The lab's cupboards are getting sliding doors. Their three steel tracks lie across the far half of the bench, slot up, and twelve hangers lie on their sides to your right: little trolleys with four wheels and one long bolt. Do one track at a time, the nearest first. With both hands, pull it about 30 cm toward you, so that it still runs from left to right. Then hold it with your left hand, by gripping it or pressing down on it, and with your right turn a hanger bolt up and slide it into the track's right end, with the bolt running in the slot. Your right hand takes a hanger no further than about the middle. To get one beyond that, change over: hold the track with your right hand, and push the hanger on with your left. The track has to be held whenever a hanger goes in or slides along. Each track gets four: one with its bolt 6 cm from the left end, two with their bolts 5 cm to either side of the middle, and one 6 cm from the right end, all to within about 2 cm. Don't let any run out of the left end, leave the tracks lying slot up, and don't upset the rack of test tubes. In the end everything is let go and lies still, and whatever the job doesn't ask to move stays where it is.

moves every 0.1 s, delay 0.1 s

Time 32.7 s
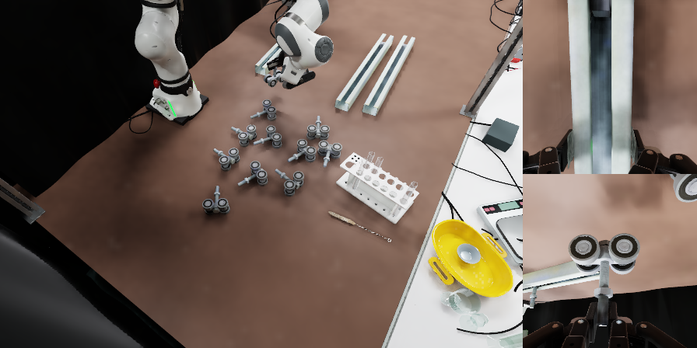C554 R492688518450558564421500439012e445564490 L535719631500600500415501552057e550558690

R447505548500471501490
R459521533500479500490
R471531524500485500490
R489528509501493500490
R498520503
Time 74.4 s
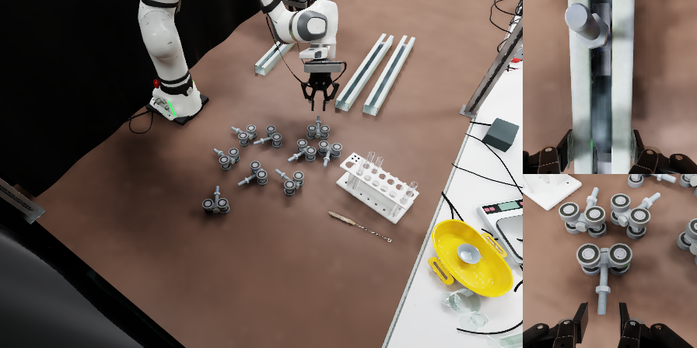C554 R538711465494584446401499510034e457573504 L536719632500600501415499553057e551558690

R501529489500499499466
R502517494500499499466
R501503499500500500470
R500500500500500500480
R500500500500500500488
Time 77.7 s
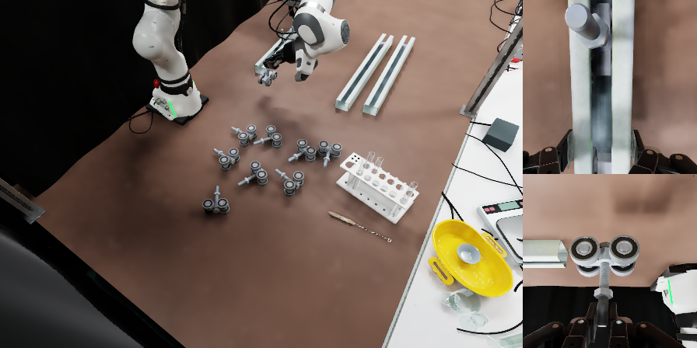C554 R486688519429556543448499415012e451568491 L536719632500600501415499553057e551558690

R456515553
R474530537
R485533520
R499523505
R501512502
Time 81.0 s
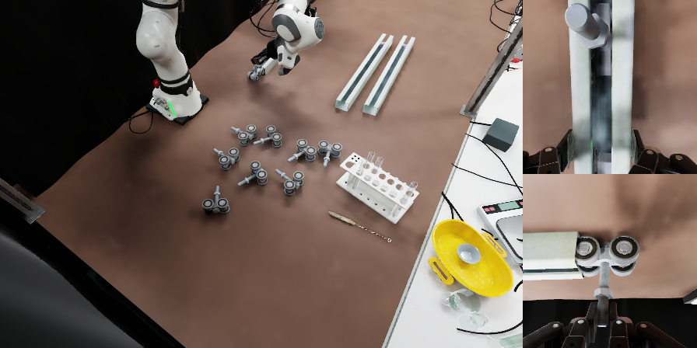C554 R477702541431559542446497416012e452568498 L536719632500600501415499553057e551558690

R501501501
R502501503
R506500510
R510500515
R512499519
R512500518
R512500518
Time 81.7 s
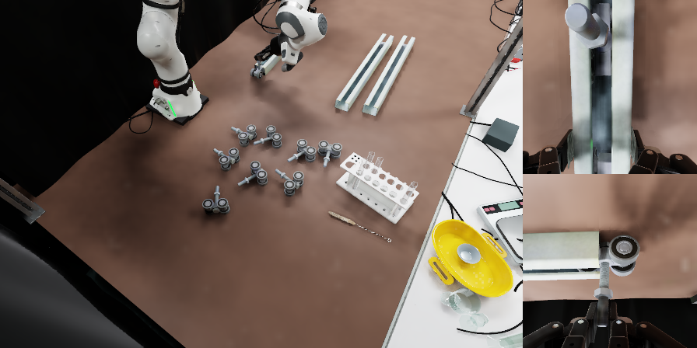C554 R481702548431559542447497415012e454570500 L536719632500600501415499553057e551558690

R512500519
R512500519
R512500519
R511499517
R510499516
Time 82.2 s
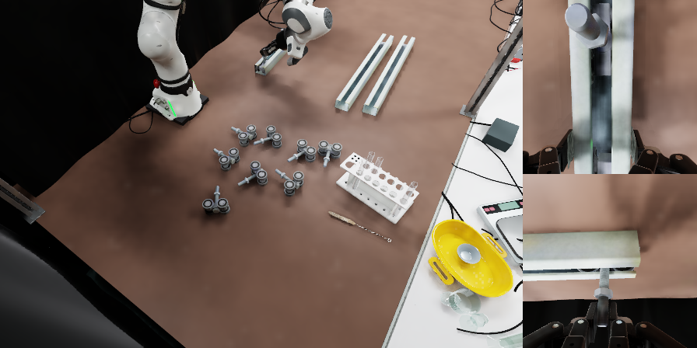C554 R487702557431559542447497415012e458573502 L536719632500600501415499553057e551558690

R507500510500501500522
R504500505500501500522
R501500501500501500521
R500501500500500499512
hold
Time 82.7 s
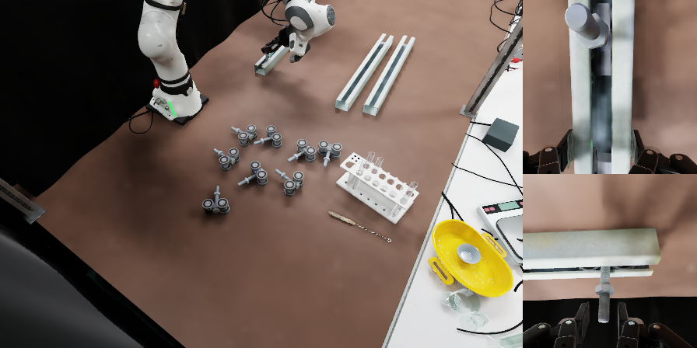C554 R489701560431559542446497416034e459574503 L536719632500600501415499553057e551558690

hold
R500502499
hold
hold
hold
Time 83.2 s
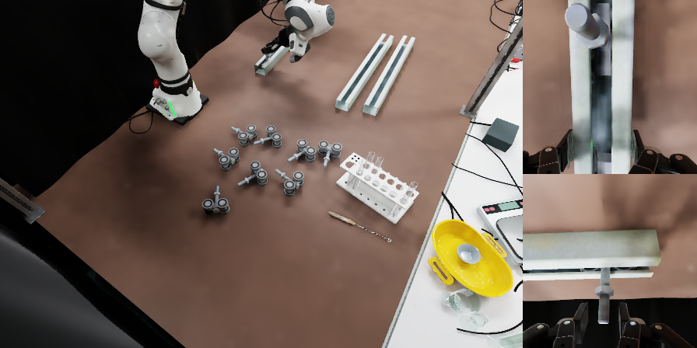C554 R489702560431559542446498416034e459574503 L536719632500600501415499553057e551558690

hold
R500495499 L500500500500500500515
R500489499 L500499500500500500515
R500479497 L500494500500500500515
R500474496 L500490502500500500508
R514483483497491495540 L501471504
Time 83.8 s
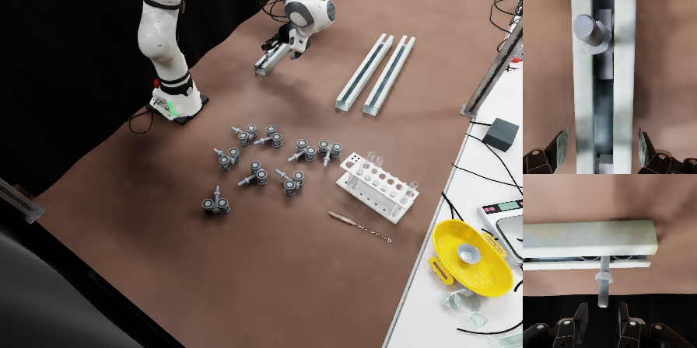C554 R489695559432559543446498416034e457572502 L536717631499600500415499552072e547558697

R527495471494482490540 L500456504
R545502460492474485539 L498444504e448497587
R552502453493470483529 L495439504e460504587
R556501448495469481520 L504462500
R554501449497469481510 L514487494
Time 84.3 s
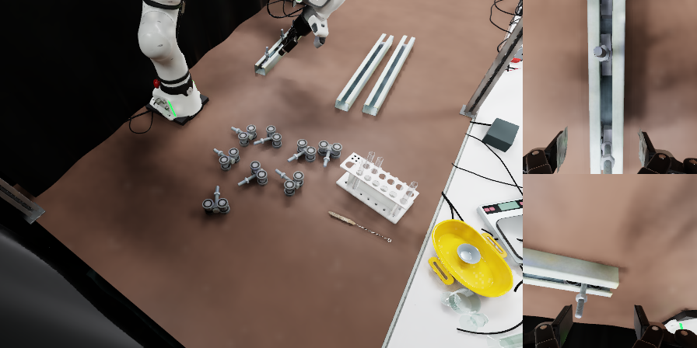C554 R512693539442581506489499401075e456572502 L536693631500600499415501553072e531556721

R554503449500469480500 L533501476
R554502450502469479500 L546500463
R553501449505470480500 L557501455
R552502448507469481500 L556503454
R553506450510469482500 L555501454
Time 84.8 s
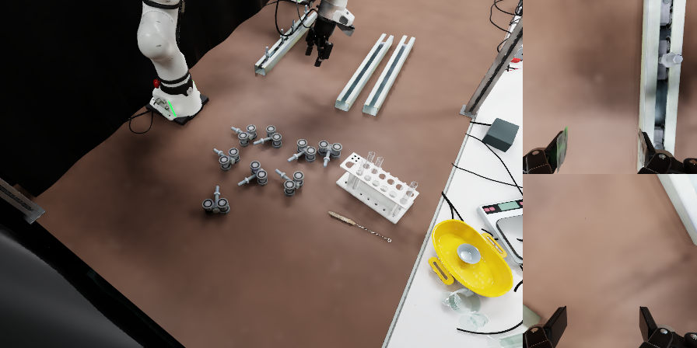C554 R541694513479597488546499411076e455571498 L559693613499600500415500552072e542556706

R554507451512469483500 L555501455501501499500
R550516454513471486500 L554502455
R549524458515472488500 L554501454
R534526474511482493500 L554501454
R520519487507491496500 L555501455
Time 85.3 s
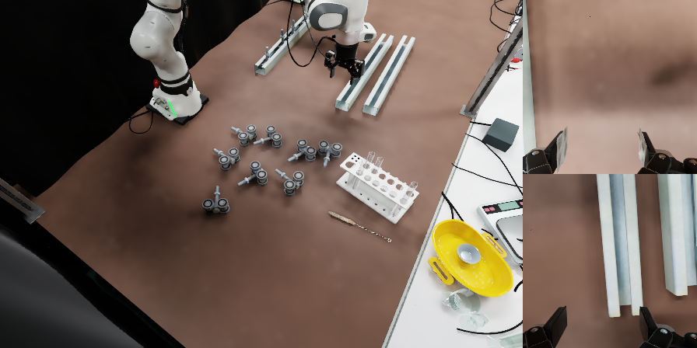C554 R566703489505600507582500443076e459574487 L589694590500600500415500553072e566563686

R506507503502496499500 L554508454
R503501504 L554515454
L544523460
L535525467
L516516483
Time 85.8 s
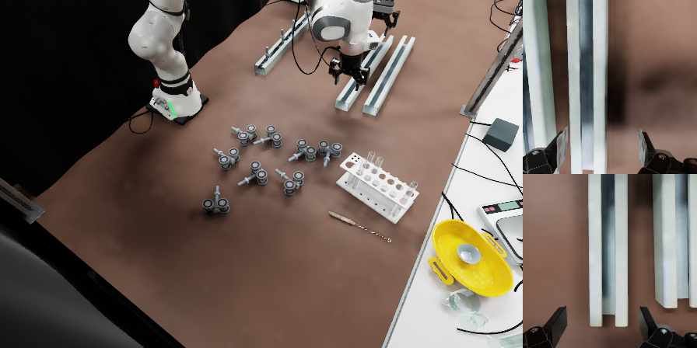C554 R567704490506599509584500446076e462577483 L615702569500600500415500553072e584577672

L505508494
L498500501
L498499501
hold
L498500501
L498500501
L498500501
hold
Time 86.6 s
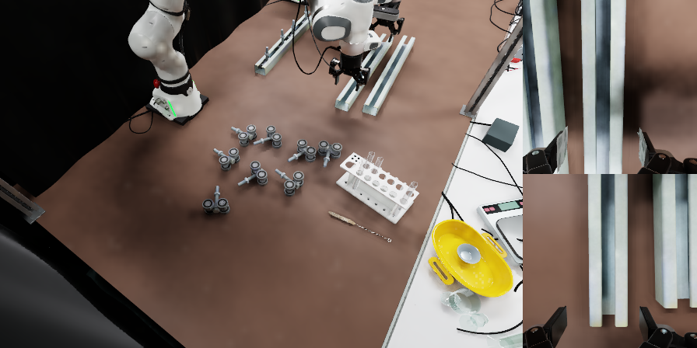C554 R568704490506599509584500446076e462577483 L617705567500600501415500553072e587581668

hold
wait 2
R502503501 L500503499
R504507503 L501507498
R506520504 L502520497
R507530503 L503531496499501500500
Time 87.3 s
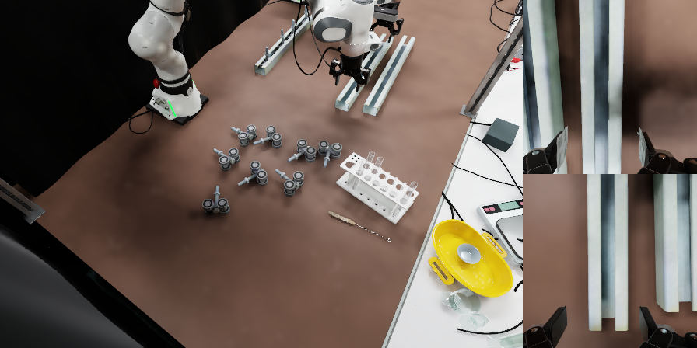C554 R569707491505599510584501446076e464580483 L617707567500600501415499553072e587583667

R504533501 L502534497
R502529499 L502530498
R501514499499500500460 L502515499501500499460
R501506499499500500460 L501507498501500500460
R501500500499500500460 L500501498500500500462
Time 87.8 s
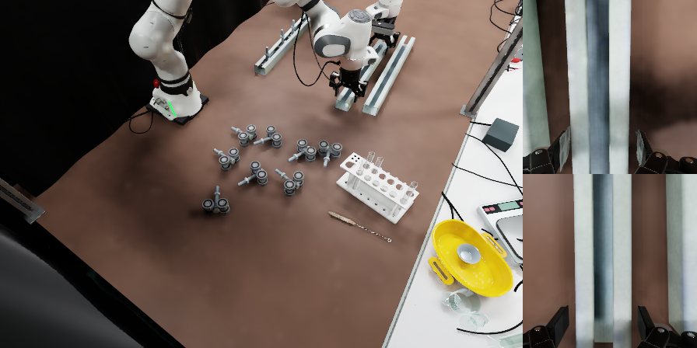C554 R570720491505599509584500446059e470586483 L617719567500600500416500554058e590589663

R500500499500500500468 L500501500500500500472
R499500499500500500474 L500501500500500500473
R499500499500500500474 L500501500500500500473
R499498499500500500474 L500499500500500500473
R499497499 L500498500
R492495504 L492496505
R484493509 L485494510
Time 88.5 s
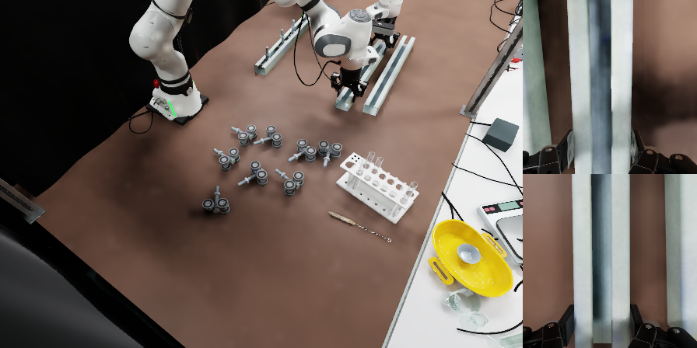C554 R569720492505599509584501446057e468584484 L617719567500600500416500554057e588587664

R469493519 L469495520
R460495524 L461496525
R454497528 L454497529
R455497528 L455496529
R457496527 L457495528
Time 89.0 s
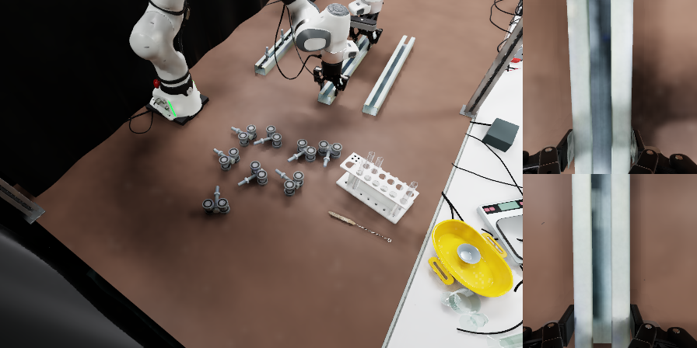C554 R549719504504599509584501446057e461575487 L596719579500600501416499554057e581578669

R456497527 L457496528
R456497527500499499490 L456497528500499500490
R456497527 L456497528
R456497527 L457496528
R455497527 L457496528
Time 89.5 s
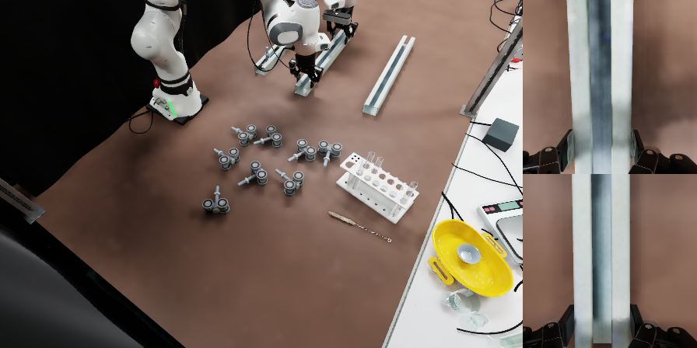C554 R526718518504599509585501447057e450567493 L573719594500600501415499553057e571569674

R456497527 L457497528
R456497526 L457497528
R466499521 L467499522
R474500515 L476500516
R489502505 L491502506
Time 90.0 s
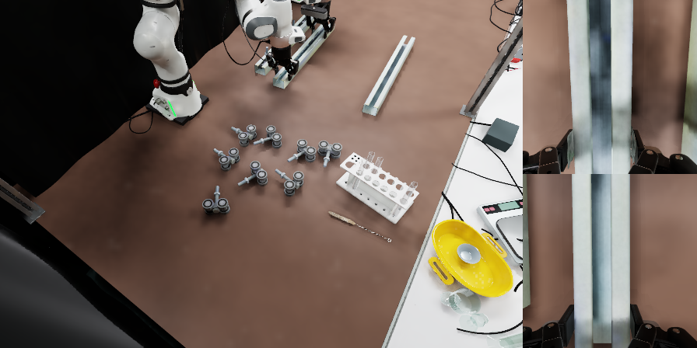C554 R507719531504599509585501447057e443562498 L553719606499600501415499553057e562564679

R497502500 L498502502
R501501498 L503501499
R501501498 L502501500
hold
hold
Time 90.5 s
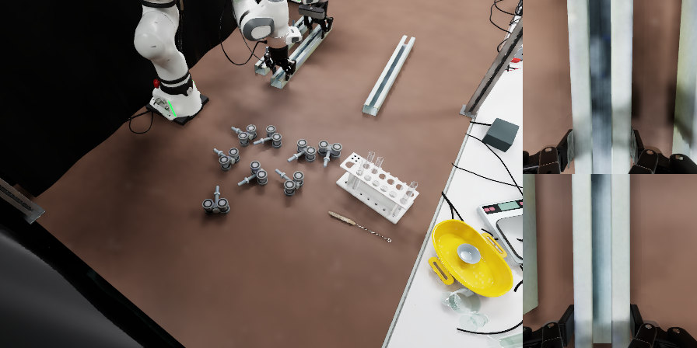C554 R506719531505599509585501447057e442562499 L552719607500600500415499553057e562564679

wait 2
R499500499500500499516
R499499499500500500516 L500500500
R499495499500500500516
R500489500500500500508
R500471502
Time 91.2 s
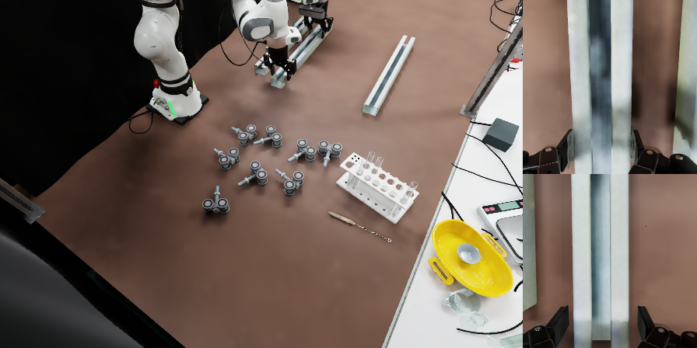C554 R506718530506599509585500447073e438561499 L553719607500600501415500553057e562564678

R498457501
R498454490501501500500
R497464479503502499500
R498485454506503497464
R498495438507505496464
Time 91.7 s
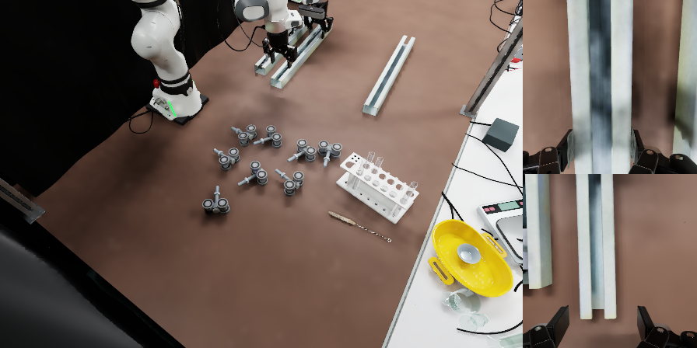C554 R507700521509599512583500444068e420555499 L553719607500600501415499553057e562564678

R498501429508506495468
R500499432508505494478
R501499434508505494488
R500499433508506494500
R501499433508506493500
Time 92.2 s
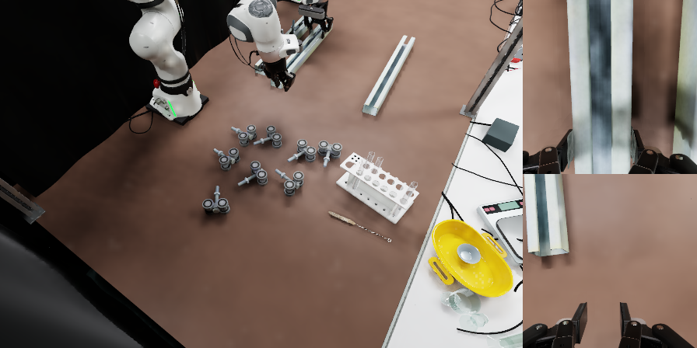C554 R506700483520595523576500435036e418554492 L553719607500600501415499553057e562564678

R503500433508505493500
R503501432508505493500
R504500432508505493500
R504500432507506493500
R505501432507506493500
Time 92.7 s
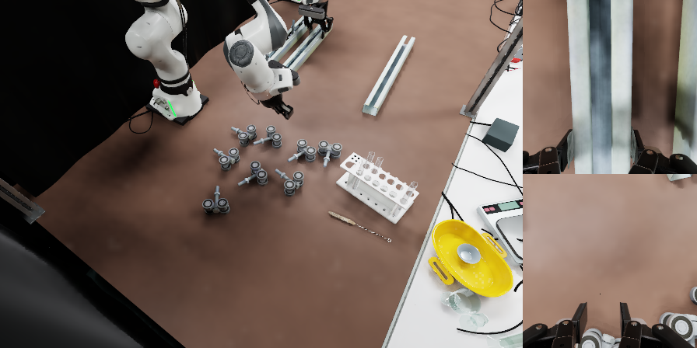C554 R506699445534589531568500426036e425557480 L553719607500600501415499553057e562564678

R505507433507505492500
R505512432507505492500
R505517445505504493500
R507518458504503494500
R507512482502502497500
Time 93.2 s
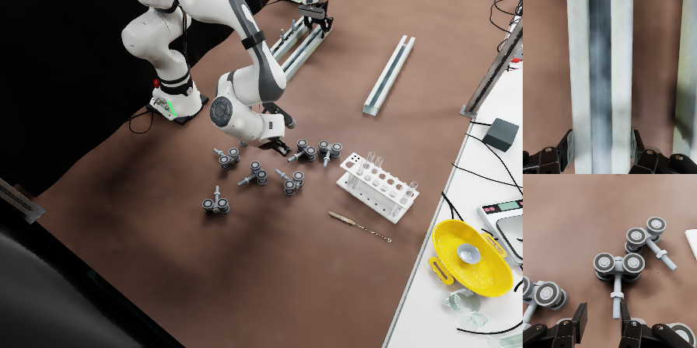C554 R507706414547581536561500420036e437565465 L553719607500600501415499553057e562564678

R505506494
R505499503
R504498503
R503499502
R503499502
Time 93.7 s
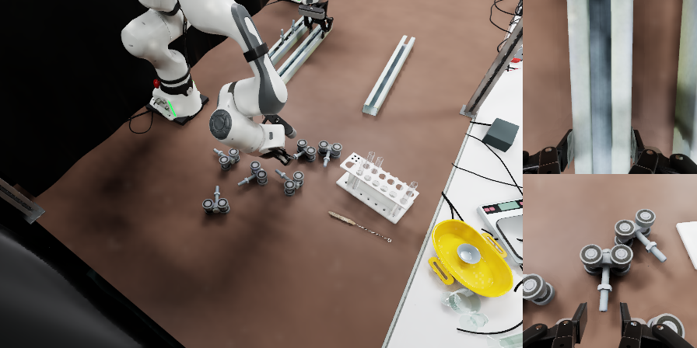C554 R507708412547580536560500420036e439568462 L553719607500600501415499553057e562564678

R502499501
hold
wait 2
R502505502
R503510503
R507525505
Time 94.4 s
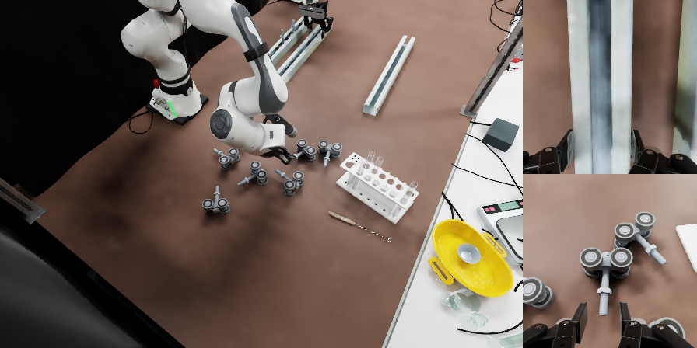C554 R508709414548580536560500420036e441569461 L552719607500600501415499553057e562564678

R510535506
R510530504500500500464
R507517501500500500464
R503502498500501499467
R501500499500500499477
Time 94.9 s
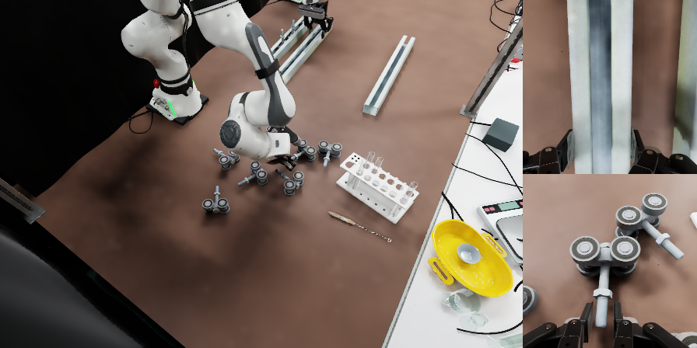C554 R512720416548580536560500420013e446574458 L552719607500600501415499553057e562564678

R500501500500500500488
R500501500500500500488
R500501500500500500488
R501498500
R501495501
R503485502
R505476504
R507470505
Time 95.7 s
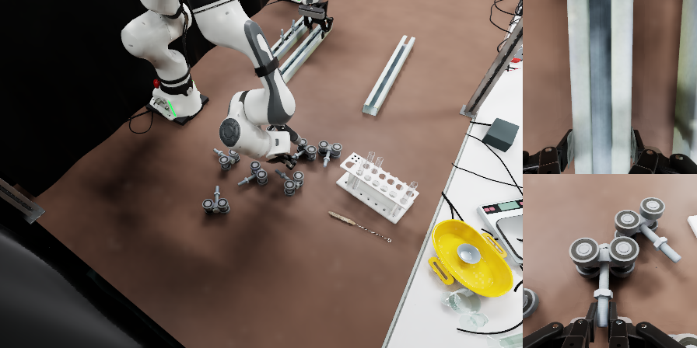C554 R513715416548580535560499420012e445572460 L552719607500600501415499553057e562564678

R506472506
R504479505498500505490
R504483504494500510490
R507478505487500519490
R508471507484500523490
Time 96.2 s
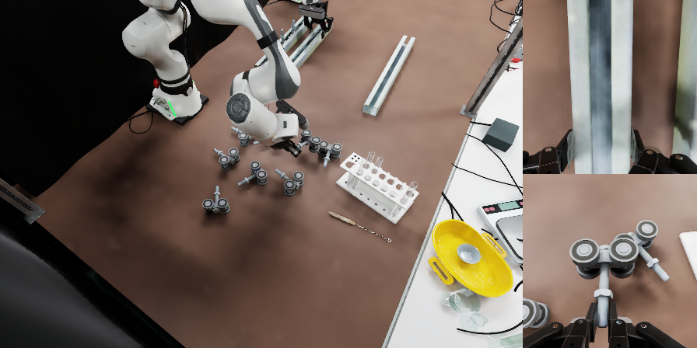C554 R515705418537589528560500420012e440566468 L552719607500600501415499553057e562564678

R505476504489500516490
R499475502494501510490
R494472495494501510490
R498465512491500512490
R498471528491500512490
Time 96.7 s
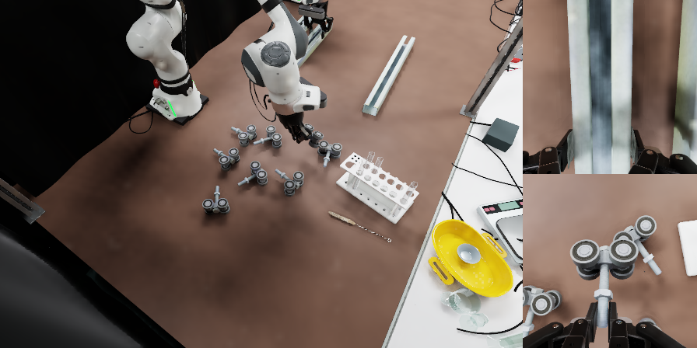C554 R517689423512599509560500420012e433560478 L552719607500600501415499553057e562564678

R486491540488501517490
R487497528490502514490
R488496542486502518490
R484496547485511523490
R486496540487511520490
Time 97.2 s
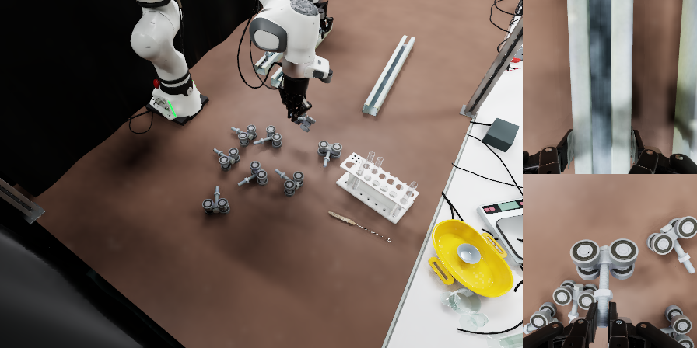C554 R509689442482598490554501416012e431558485 L552719607500600501415499553057e562564678

R492495545487516520490
R483496546487527528490
R480496570487532537490
R490496575494534532490
R485494563498536528490
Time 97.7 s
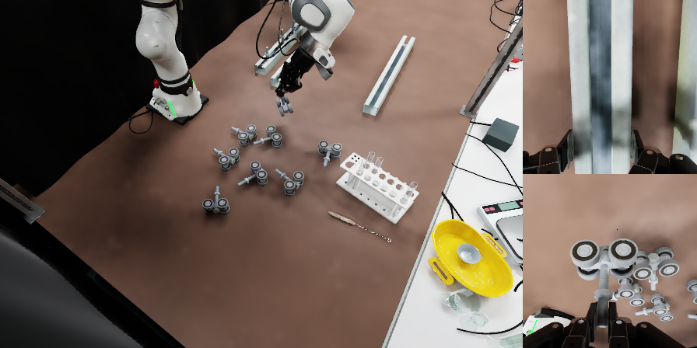C554 R500688475432573493510500401012e446564491 L552719607500600501415499553057e562564678

R483496563502536516490
R484499570501535506490
R485513564499531500490
R483523553500526500490
R491532530500515500490
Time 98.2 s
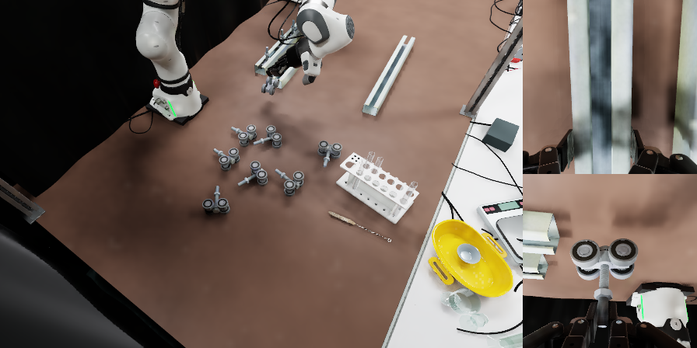C554 R492693506432563537452500412012e453569492 L552719607500600501415499553057e562564678

R496529513500506501490
R502514501
R503504500
R501497500
R500496500
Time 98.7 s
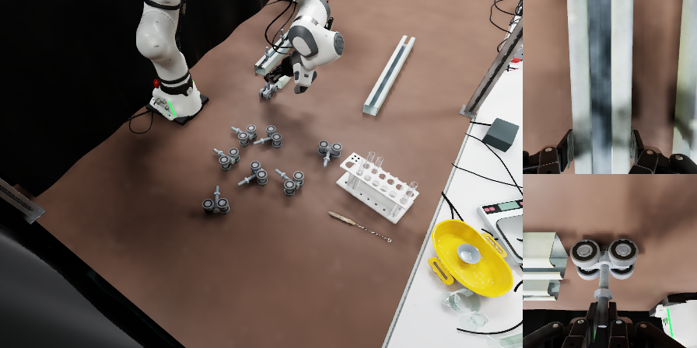C554 R491702510433563541448500415012e456571492 L552719607500600501415499553057e562564678

R499497500
R499497500
R499497500
R500497500
hold
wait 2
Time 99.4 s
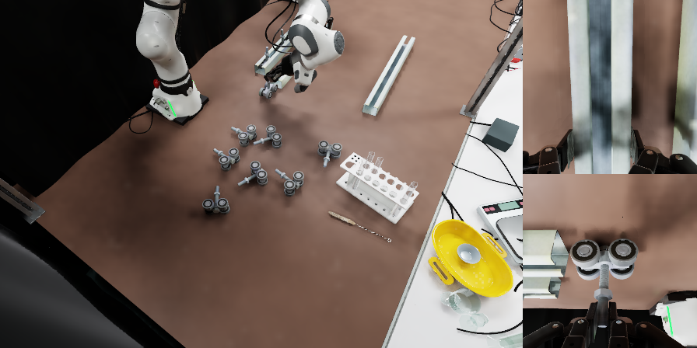C554 R491701510433562541448500415012e456571493 L552719607500600501415499553057e562564678

hold
R501501501499500499490
R502502502
R504503506497500499490
R505504510496500499490
R505504509497499498490
R503503505
R504501504
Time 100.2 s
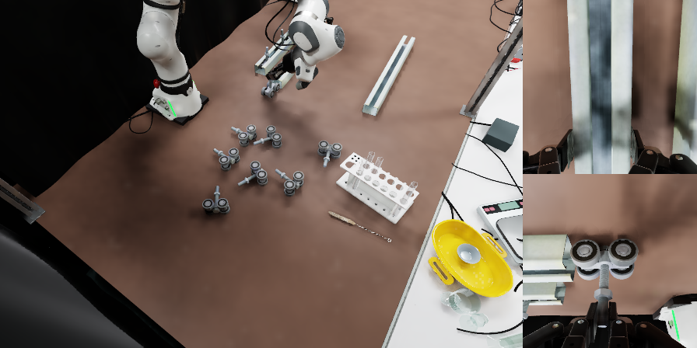C554 R493702513434565538448497414012e456571494 L552719607500600501415499553057e562564678

R506501507
R506501509
R504501507
R502501502
hold
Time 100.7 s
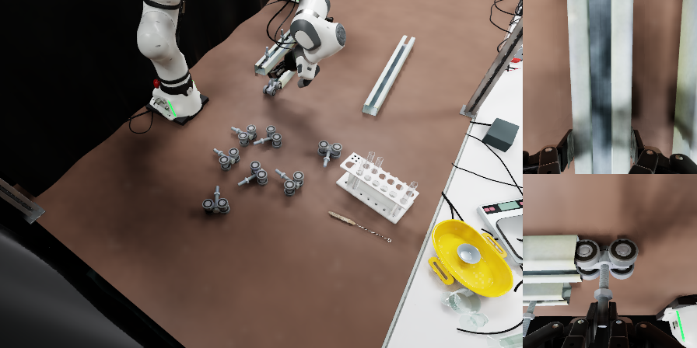C554 R494702516435566538448497415012e456571495 L552719607500600501415499553057e562564678

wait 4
R501500502
R502500504
R506500510
R509500515
R512500519
R512500519500501500490
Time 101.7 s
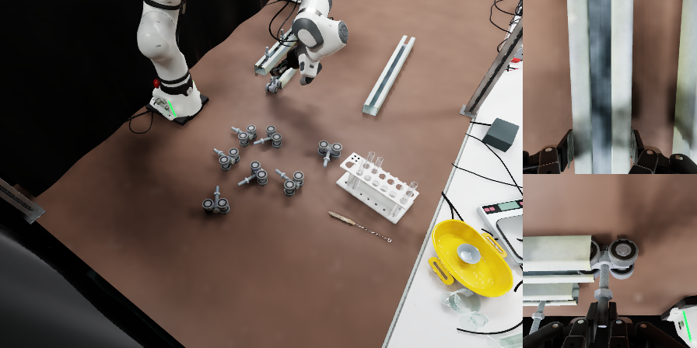C554 R498702521435566538448497415012e458573496 L552719607500600501415499553057e562564678

R511500518
R510500516
R507499511500500500522
R504500507500500500522
R501505502500500500521
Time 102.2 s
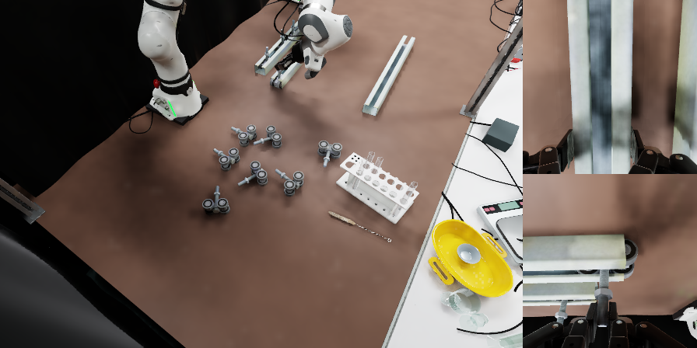C554 R502702528435565539447498415027e461575498 L552719607500600501415499553057e562564678

R500512501499500500512
R500516502
R501516503
R509509513500501498500
R515504523500501496500
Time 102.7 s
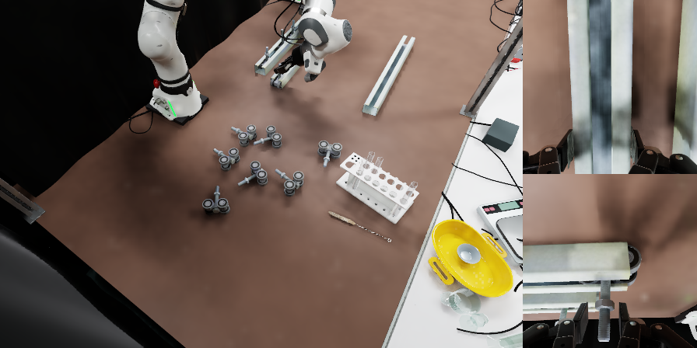C554 R503707530435565539447497415034e463577499 L552719607500600501415499553057e562564678

R524502537500502495500
R528503545500503494500
R531505548500503494500
R531504546500503494500
R531503547500503494500
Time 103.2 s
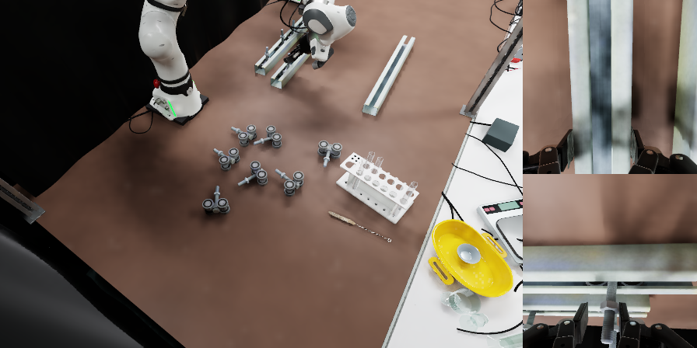C554 R516706552443571542443503418034e465581505 L552719607500600501415499553057e562564678

R531504547501503494500
R530504545500502494500
R530504543500502494500
R521503529500502495500
R512503516500502497500
